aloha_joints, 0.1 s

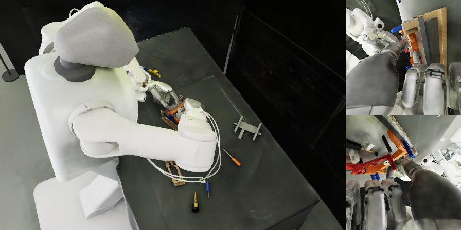R joints 99 -39 -43 99 -77 -23 2, 389 -12 87, -15 48 -86, -91 -41 -7, 6, tips -43 -89 192, -41 -100 192, -27 -77 97, -8 -79 92, 11 -86 81. L joints 77 -47 -36 100 -24 -33 17, 376 44 59, -1 -93 -37, 86 18 -47, 21, tips -46 78 194, -47 107 193, -27 78 98, -5 79 94, 13 85 84. Camera -59 -776 1223, 29 53 -80, 89 -46 1
[1.337, -0.827, -0.620, 1.742, -0.413, -0.574, 0.304, 0.21, -0.046, 0.078, 0.194, -0.047, 0.107, 0.193, -0.027, 0.078, 0.098, -0.005, 0.079, 0.094, 0.013, 0.085, 0.084, 1.722, -0.676, -0.756, 1.731, -1.337, -0.393, 0.034, 0.06, -0.043, -0.089, 0.192, -0.041, -0.100, 0.192, -0.027, -0.077, 0.097, -0.008, -0.079, 0.092, 0.011, -0.086, 0.081]

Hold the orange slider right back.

[1.337, -0.827, -0.620, 1.742, -0.413, -0.574, 0.304, 0.23, -0.045, 0.079, 0.194, -0.046, 0.107, 0.193, -0.027, 0.078, 0.098, -0.005, 0.079, 0.094, 0.013, 0.085, 0.084, 1.716, -0.671, -0.757, 1.724, -1.339, -0.397, 0.034, 0.00, -0.044, -0.088, 0.193, -0.041, -0.100, 0.193, -0.027, -0.077, 0.097, -0.008, -0.079, 0.092, 0.011, -0.086, 0.081]
